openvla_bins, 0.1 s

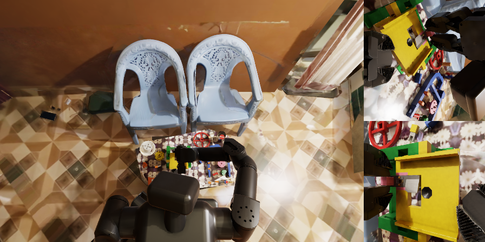R -7 206 1355, -1 8 100, -100 3 -1, 16. L -30 348 1306, 54 -41 73, 78 56 -27, 0. Camera 1405, -1 -43 -90

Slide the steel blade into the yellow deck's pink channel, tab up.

128 130 127 128 128 128 0 128 128 128 128 128 128 0
